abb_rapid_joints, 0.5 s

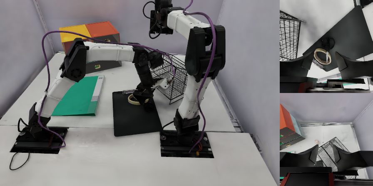R joints 18 87 86 -25 19 9, 440 -209 301, 91 -3 -42, -4 -100 0, 56. L joints -65 135 121 -63 17 54, 199 -147 61, -15 -32 -94, -87 50 -3, 80. Camera -437 -137 637, 76 3 -65, 4 -100 0
T_ROB_R: MoveAbsJ [18.3,86.9,85.7,-25.3,18.5,8.9], vmax, fine, tool0;
T_ROB_R: g_MoveTo 55.9;
T_ROB_L: MoveAbsJ [-64.7,134.9,121.2,-63.5,16.8,53.7], vmax, fine, tool0;
T_ROB_L: g_MoveTo 79.8;

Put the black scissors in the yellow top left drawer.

T_ROB_R: g_MoveTo 55.8;
T_ROB_L: MoveAbsJ [-65.5,136.1,124.9,-68.2,17.4,55.0], vmax, fine, tool0;
T_ROB_L: g_MoveTo 79.9;
